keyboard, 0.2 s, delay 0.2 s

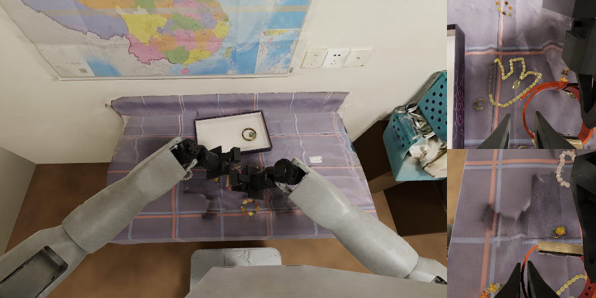R 38 740 200, -67 74 -2, -3 0 100, 6. L 25 730 266, 66 75 1, 3 -1 -100, 22. Base. Head 0 65. Camera 859, 0 90 43, 100 0 0

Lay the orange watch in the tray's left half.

R> r1 s2 x6 L> x22
